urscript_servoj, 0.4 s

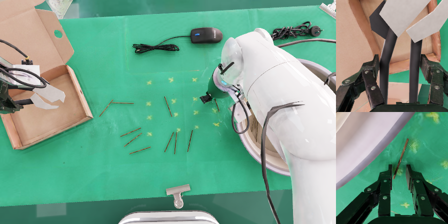R joints -77 88 74 20 -82 -63 -103, 450 -169 13, 1 -1 -100, -55 84 -1, 22. L joints -120 51 90 -55 95 86 -22, 430 372 177, 2 4 -100, -99 -12 -2, 64. Camera 252 -20 953, 16 0 -99, -2 -100 0
servoj([-1.3512, 1.5324, 1.2849, 0.3578, -1.4326, -1.0983, -1.8018]) # right
rq_move(198) # right
servoj([-2.0980, 0.8983, 1.5695, -0.9525, 1.6521, 1.4923, -0.3841]) # left
rq_move(90) # left

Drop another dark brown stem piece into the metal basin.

servoj([-1.3514, 1.5319, 1.2853, 0.3581, -1.4321, -1.0982, -1.8029]) # right
rq_move(255) # right
rq_move(196) # left
